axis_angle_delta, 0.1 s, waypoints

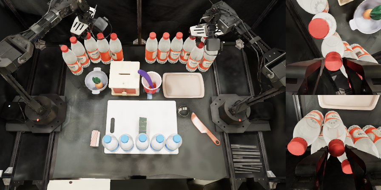R 279 -293 226, -1 0 -100, -8 100 0, 30. L 328 245 223, -1 2 -100, -92 39 1, 30. Camera -291 -10 1020, 37 -1 -93, 0 -100 1

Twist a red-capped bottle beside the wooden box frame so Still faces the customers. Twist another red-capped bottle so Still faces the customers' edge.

right position: -0.1 -0.6 -0.4; rotation: 0.01 -0.02 1.00 18.9; gripper: 1.9
left position: -0.6 0.0 -0.2; rotation: -0.03 -0.01 -1.00 30.8; gripper: 2.0
